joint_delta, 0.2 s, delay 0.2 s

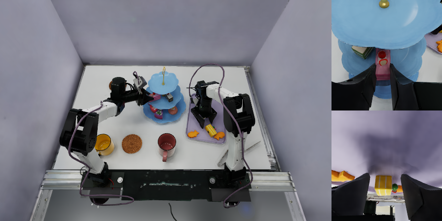R joints 16 121 86 -64 0 -13, 306 -227 15, -16 -4 -99, 48 -88 -4, 59. L joints -13 99 53 24 49 12, 400 86 143, 43 -87 -24, -89 -45 7, 23. Camera -165 19 933, 52 -1 -86, 0 -100 2

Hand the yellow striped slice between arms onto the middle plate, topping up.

R500501494499499509501 L490525503554470491477
